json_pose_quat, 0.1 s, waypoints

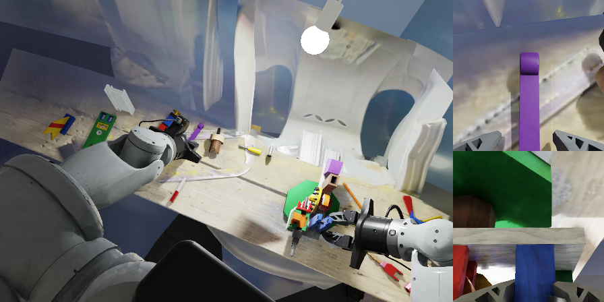R 312 -78 97, -20 68 -70, -96 -29 0, 22. L 316 322 19, 55 2 -83, 4 -100 0, 27. Camera 78 26 972, 27 19 -94, 59 -81 0
{"right": {"position": [0.312, -0.078, 0.097], "rotation": [0.230, -0.742, 0.550, 0.308], "gripper": 0.022}, "left": {"position": [0.316, 0.322, 0.019], "rotation": [0.007, -0.958, -0.018, -0.287], "gripper": 0.027}}

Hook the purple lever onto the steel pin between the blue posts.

{"right": {"position": [0.312, -0.077, 0.097], "rotation": [0.228, -0.745, 0.546, 0.309], "gripper": 0.000}, "left": {"position": [0.321, 0.322, 0.011], "rotation": [0.009, -0.955, -0.015, -0.295], "gripper": 0.029}}
